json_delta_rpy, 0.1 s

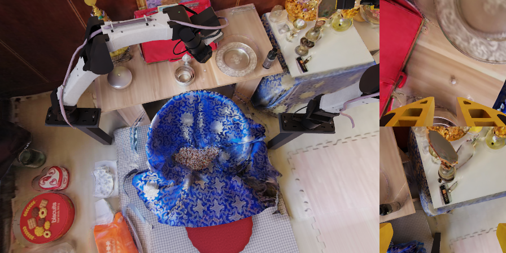R 278 -510 305, 46 0 -89, 0 -100 0, 94. L 237 -49 102, 28 -31 -91, -77 -64 -1, 18. Camera -298 -14 816, 32 1 -95, 3 -100 0

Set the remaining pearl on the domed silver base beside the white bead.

{"left": {"position": {"x": -0.3, "y": 0.6, "z": -6.1}, "rotation": {"roll": 0.6, "pitch": 0.3, "yaw": -0.1}, "grip": 0.19}}
